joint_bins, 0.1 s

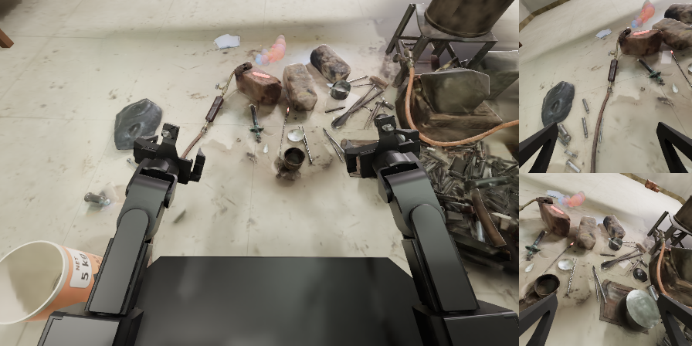R joints 4 12 5 -105 6 2 33, 555 -232 328, 93 -1 -37, 12 -94 31, 99. L joints -5 -12 -5 104 -7 -2 -33, 547 229 310, 91 0 -40, -13 -94 -31, 99. Torso joints 329. Base. Camera 219 27 765, 49 1 -87, 1 -100 -1

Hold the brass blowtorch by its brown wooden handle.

128 128 128 128 128 128 128 253 128 128 128 128 128 128 128 255 128 132 129 128
